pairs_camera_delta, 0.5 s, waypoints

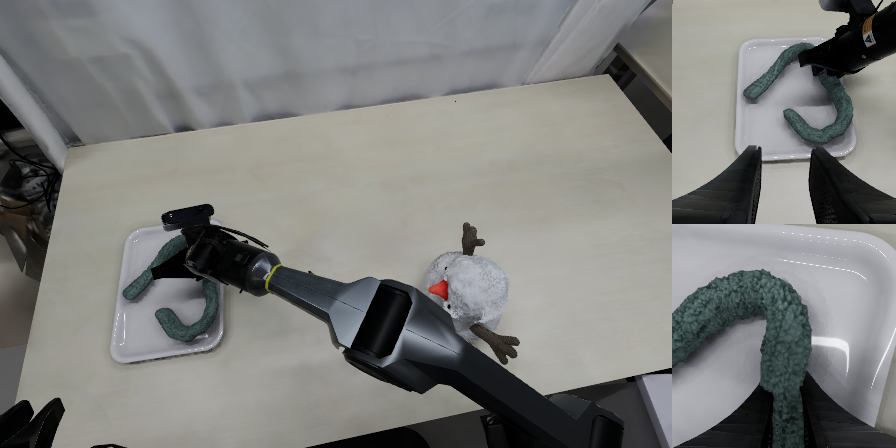R -263 69 685, -43 13 89, 86 -26 45, 10. L -314 200 370, -7 -37 93, 100 -5 5, 25. Camera 668, 0 -47 -88

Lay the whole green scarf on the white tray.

R: position x=+4 y=+5 z=+3 rotation rx=-1.4 ry=+1.3 rz=-0.1 grip=-10 | L: position x=+0 y=+0 z=+0 grip=+1
